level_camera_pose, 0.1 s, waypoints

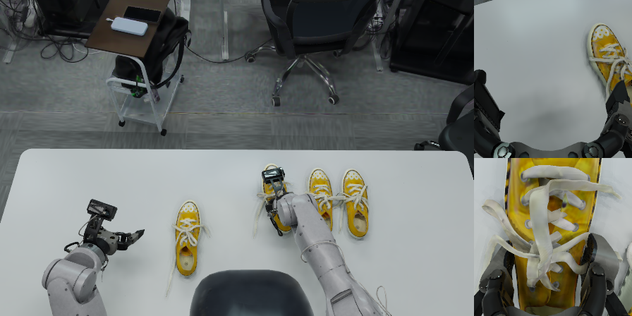R 154 1292 540, -12 88 45, 97 0 26, 78. L -313 1115 401, 25 58 77, 95 1 -31, 121. Camera 1313, 1 88 48, 100 -1 0
R538823385488588545597500526078 L422779350525558577595501469121

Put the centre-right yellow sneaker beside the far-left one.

R538818385488588546597500525038
